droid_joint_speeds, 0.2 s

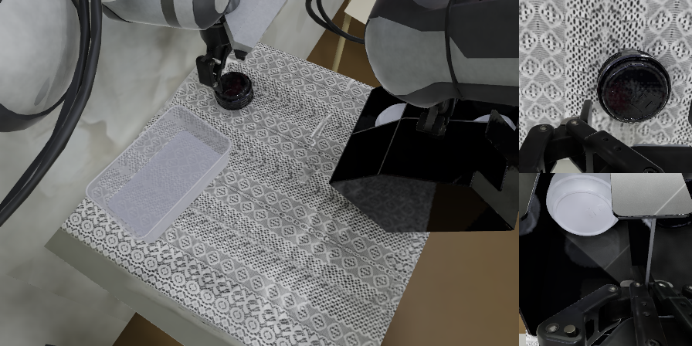R joints 7 -5 14 -137 -9 125 -45, 427 -169 198, -7 -18 -98, -94 34 1, 4. L joints -21 31 11 -110 -8 141 -77, 615 189 65, -1 1 -100, -94 34 1, 88. Camera 72 -9 713, 45 14 -88, 15 -99 -8

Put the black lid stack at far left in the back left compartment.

[0.00, 0.00, 0.00, 0.00, 0.00, 0.00, 0.00, 1.00, 0.02, 0.13, -0.03, 0.01, -0.03, 0.12, 0.02, 0.00]
